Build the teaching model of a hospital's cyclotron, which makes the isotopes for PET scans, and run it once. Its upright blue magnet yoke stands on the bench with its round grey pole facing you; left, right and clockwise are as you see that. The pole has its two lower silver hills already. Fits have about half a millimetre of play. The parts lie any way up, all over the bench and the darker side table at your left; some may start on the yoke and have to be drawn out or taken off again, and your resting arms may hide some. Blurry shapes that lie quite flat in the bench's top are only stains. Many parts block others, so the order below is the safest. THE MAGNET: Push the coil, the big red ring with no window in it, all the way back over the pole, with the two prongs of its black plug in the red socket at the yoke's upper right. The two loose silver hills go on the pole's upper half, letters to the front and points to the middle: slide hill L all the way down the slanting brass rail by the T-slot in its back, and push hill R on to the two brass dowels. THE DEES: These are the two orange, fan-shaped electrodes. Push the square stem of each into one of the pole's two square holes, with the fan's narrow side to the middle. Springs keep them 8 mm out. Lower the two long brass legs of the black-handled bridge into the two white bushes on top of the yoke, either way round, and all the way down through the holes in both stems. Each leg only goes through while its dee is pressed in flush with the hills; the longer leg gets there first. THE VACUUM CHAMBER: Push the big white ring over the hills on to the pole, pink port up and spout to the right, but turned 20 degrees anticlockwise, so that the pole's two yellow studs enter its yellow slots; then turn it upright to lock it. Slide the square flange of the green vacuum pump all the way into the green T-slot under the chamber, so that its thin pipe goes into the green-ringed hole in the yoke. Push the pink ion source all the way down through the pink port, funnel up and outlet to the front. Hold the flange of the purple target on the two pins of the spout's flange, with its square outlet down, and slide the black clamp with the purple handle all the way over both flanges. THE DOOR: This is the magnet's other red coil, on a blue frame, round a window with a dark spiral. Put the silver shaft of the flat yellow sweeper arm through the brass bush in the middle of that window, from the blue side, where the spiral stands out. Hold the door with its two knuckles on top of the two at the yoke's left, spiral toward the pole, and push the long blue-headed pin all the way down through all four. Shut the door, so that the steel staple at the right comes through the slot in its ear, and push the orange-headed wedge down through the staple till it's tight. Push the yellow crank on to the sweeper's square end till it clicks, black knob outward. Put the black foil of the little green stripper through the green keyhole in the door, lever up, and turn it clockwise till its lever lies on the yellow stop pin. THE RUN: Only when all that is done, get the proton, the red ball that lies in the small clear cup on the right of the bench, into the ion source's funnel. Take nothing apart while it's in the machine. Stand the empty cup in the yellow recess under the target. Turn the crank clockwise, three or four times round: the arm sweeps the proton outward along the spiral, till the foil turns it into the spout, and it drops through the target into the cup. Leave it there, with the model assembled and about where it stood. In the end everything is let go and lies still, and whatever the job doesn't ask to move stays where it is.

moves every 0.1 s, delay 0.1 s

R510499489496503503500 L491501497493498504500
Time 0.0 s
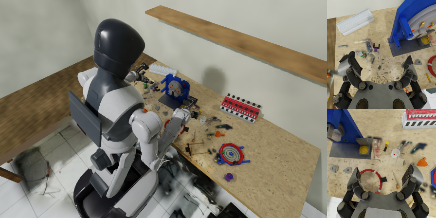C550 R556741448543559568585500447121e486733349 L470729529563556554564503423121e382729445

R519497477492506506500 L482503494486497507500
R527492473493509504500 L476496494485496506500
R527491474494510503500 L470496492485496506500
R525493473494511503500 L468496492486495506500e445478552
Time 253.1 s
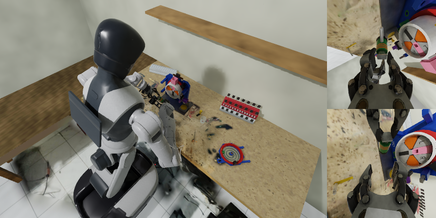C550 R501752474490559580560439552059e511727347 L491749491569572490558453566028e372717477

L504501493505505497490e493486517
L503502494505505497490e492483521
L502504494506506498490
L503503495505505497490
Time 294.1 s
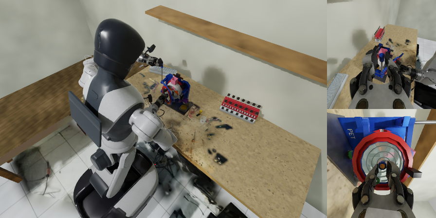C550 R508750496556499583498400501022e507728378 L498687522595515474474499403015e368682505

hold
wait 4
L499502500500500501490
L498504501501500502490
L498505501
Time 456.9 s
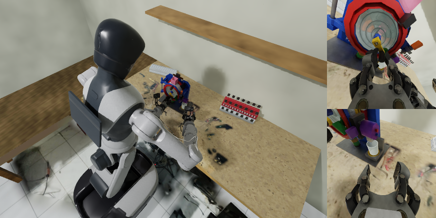C550 R554765464511529595599498489069e537704339 L518751492559498581557430457016e406729446

L485513512
L482509514
L482502513
L483497513
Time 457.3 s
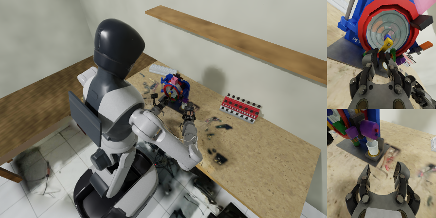C550 R554765464511529595599498489069e537704339 L513756496559499581557430457016e402729448

L485491512
L487487511
L490482508
L494480505
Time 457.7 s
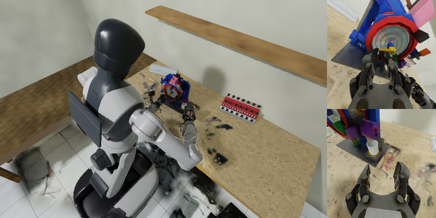C550 R554765464511529595599498489069e537704339 L507752500559499581558431457016e395730450

L499479501
L503479499
L508481495
L511484492
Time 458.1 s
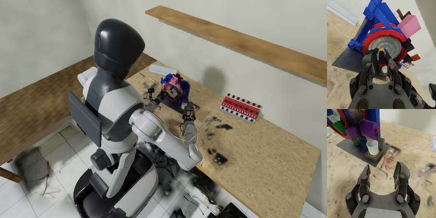C550 R554765464511529595599498489069e537704339 L507744500559499581558431457016e393730451

L515489489
L516493488
L516499488
L516504488
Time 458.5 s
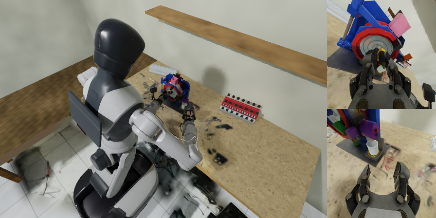C550 R554765464511529595599498489069e537704339 L513740496559499581557430457016e398730449

L515510489
L513514491
L509517494
L506519496
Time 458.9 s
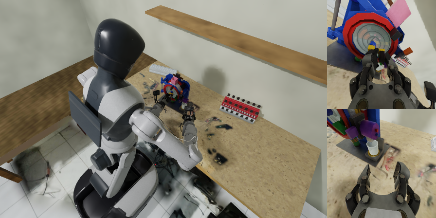C550 R554765464511529595599498489069e537704339 L518744492559499581557430457016e404729446

L501521500
L497521503
L493518506
L492513507
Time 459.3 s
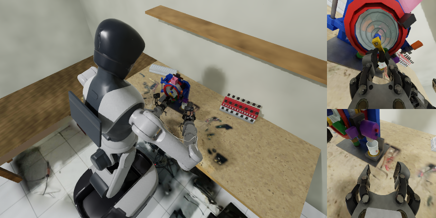C550 R554765464511529595599498489069e537704339 L518751492559498581557430457016e406729445

L492511506
L494507505
L494505505
L493504505
